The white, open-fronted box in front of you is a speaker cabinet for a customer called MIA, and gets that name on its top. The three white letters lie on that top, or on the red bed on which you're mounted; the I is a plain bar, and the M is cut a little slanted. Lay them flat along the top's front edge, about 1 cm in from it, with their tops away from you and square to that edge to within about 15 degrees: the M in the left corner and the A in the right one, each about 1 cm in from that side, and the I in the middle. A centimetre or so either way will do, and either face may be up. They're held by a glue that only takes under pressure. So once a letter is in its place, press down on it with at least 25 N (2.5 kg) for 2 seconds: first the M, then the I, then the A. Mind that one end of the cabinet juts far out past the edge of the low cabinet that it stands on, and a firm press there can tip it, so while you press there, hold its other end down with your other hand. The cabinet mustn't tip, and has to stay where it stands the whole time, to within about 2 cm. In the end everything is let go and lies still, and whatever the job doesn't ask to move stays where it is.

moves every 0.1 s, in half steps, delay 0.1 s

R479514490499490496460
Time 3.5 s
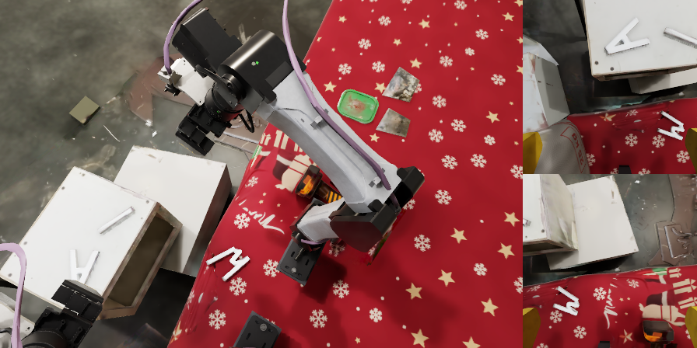C569 R477638331459589522549501587094 L426639242461589523548499588094

R460528479497478492460
R427550464496462486462
R408568458497452481483
R397576452499446479491
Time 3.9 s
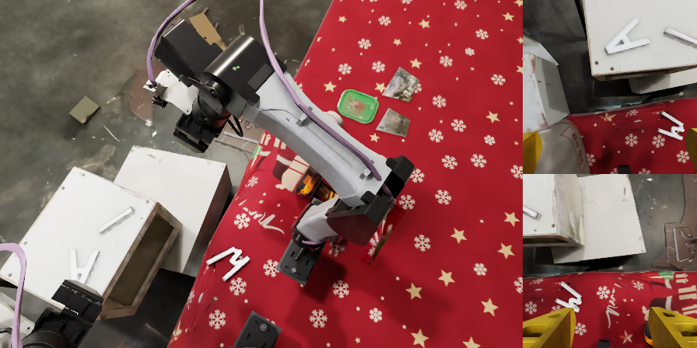C569 R470642326461591515538501593043 L426639242461589523548499588094

R396576454501444480500
R398572454504444481500
R397568455507442481500
R393560457511440483500
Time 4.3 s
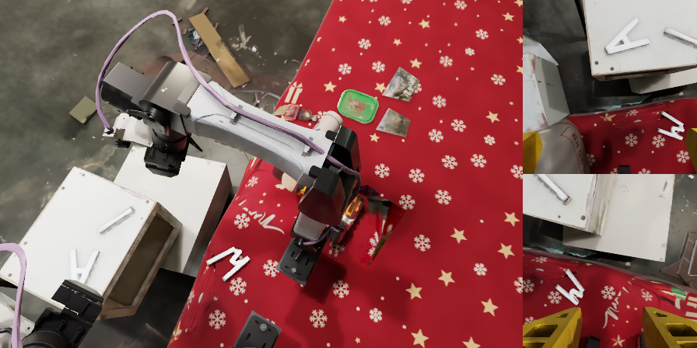C569 R453656317471596502510501600039 L426639242461589523548499588094

R393558457512440485500
R398562457512438485500
R402566456513438484500
R414568460513440484500
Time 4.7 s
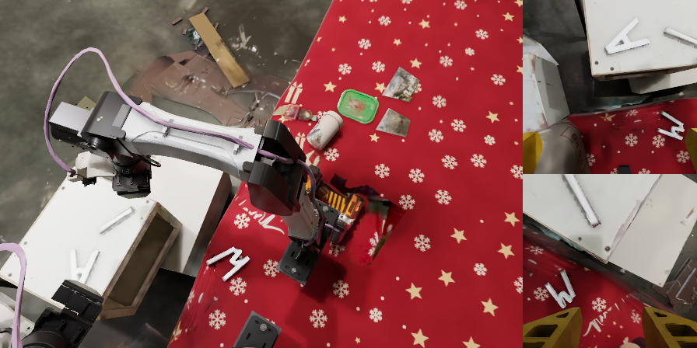C569 R435667309479598497479498598039 L426639242461589523548499588094

R425566463513444484500
R449564473513452484500
R465562480512456485500
R482552488510464486500
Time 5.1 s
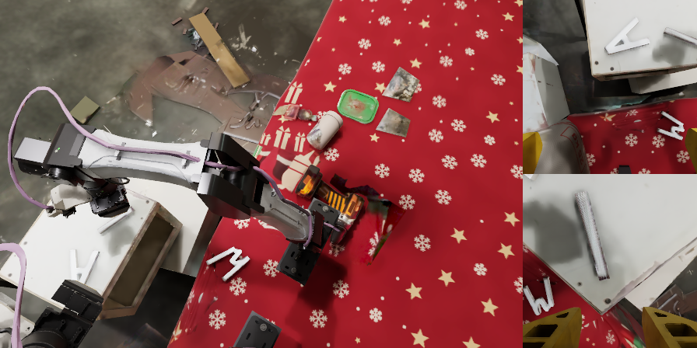C569 R421678303485599498454495589039 L426639242461589523548499588094

R485544491510470489500
R490530495507478493500
R494522494506482494500
R498514497504488495500
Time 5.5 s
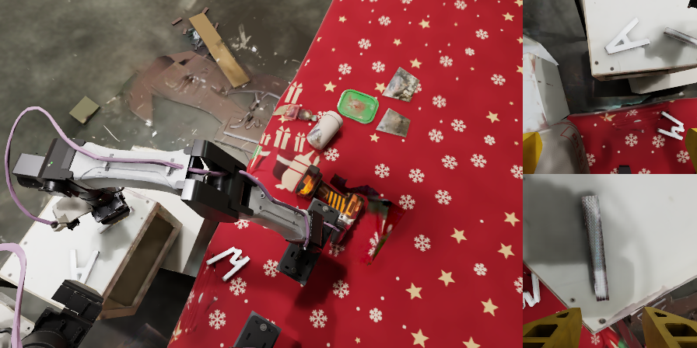C569 R419684302489599500443494582039 L426639242461589523548499588094

R501510497502492496500
R501510497501494494500
R501508497501494494500
R502508496501494494500
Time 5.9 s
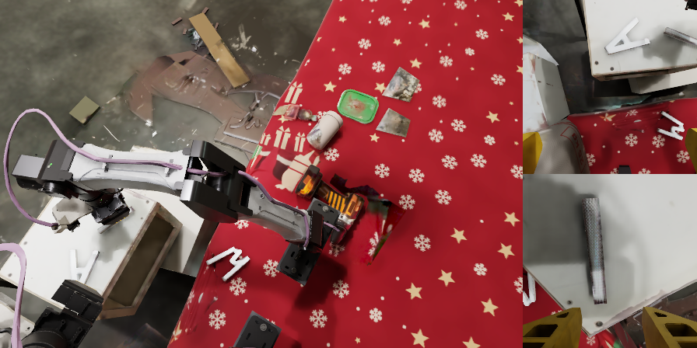C569 R418685302489599501441493581039 L426639242461589523548499588094

R505510497501496494500
R507508496501496494500
R505506497
R506506498
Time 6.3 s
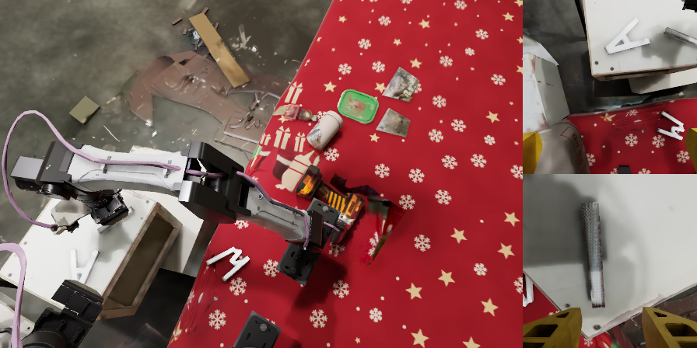C569 R418685301489599501440492580039 L426639242461589523548499588094

R504502499
hold
hold
hold
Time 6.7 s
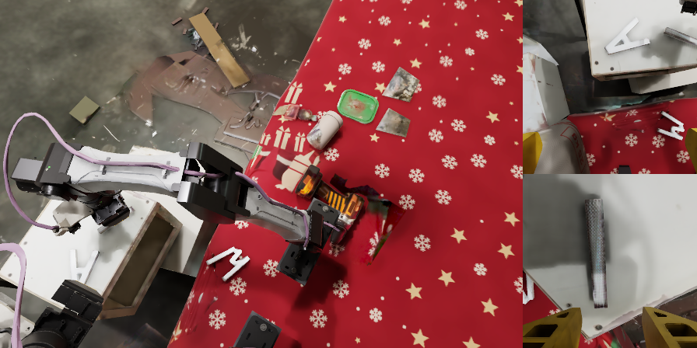C569 R418686301491600501439493579039 L426639242461589523548499588094

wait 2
R505518497498500494500
R512540492497500488500
R512554492497500485500
R512560492497500485500
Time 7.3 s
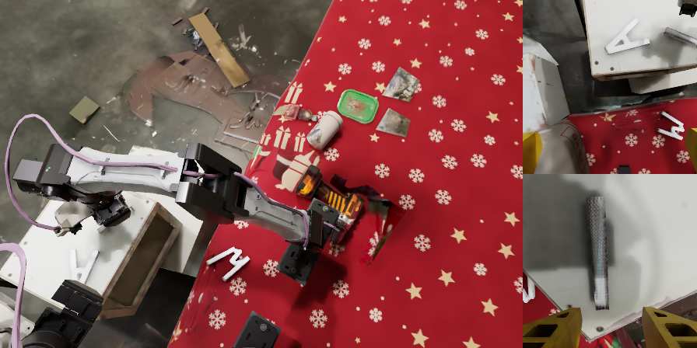C569 R419688301493600501439495579039 L426639242461589523548499588094

R510554493497500485500
R509546496497502488500
R505532497499502491500
R503520498
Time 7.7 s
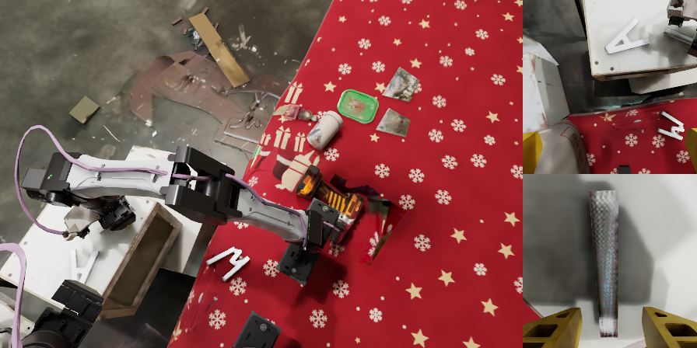C569 R420696300500600500438500579039 L426639242461589523548499588094

R503510498
R502506499
R502506499
R502506499
R502506499
R502506499
R502506499
R502506499
R502506499
R502506499
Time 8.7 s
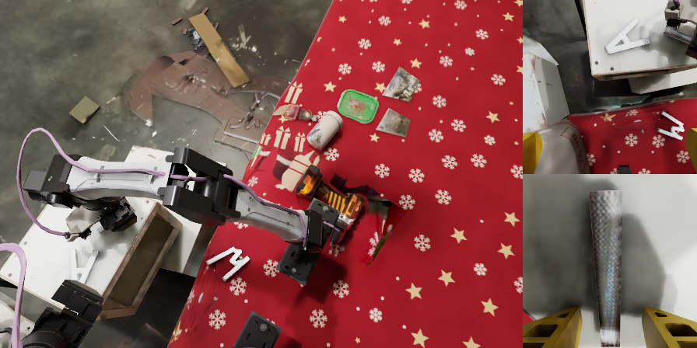C569 R420697300501600500438501579039 L426639242461589523548499588094

R502504499
hold
hold
R501506502
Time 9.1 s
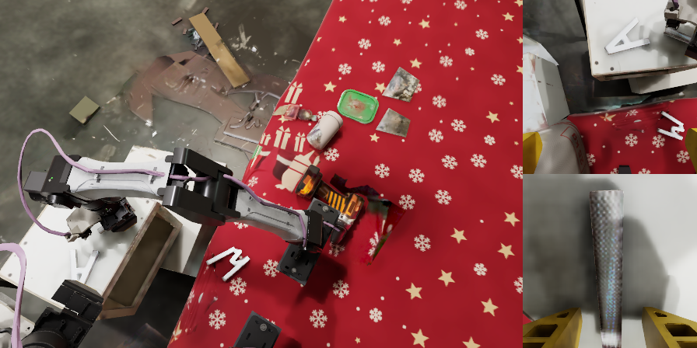C569 R420697300501600500439501579039 L426639242461589523548499588094

R501510502
R501512502499500498500
R500500500500500500500
hold
R500498500
hold
R500498500500500500462
R500496500500500500462
R503496498499500498484
R503496498499500498490
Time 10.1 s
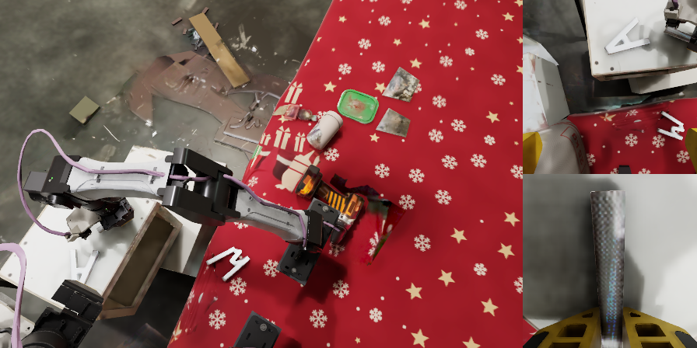C569 R420697300501600501439500579011 L426639242461589523548499588094

R503496498499500498490
R503496498499500498490
R503490498499502498490
R501484497499506498490
R499472496498512501490
